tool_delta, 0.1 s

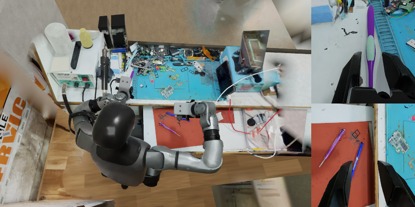R 115 879 275, -48 85 22, 6 -22 97, 33. L -137 965 430, 13 67 73, 98 4 -21, 29. Camera 1021, 0 94 33, 100 0 0

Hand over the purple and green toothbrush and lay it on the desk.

R500500500500500500501 L500500500500500500501
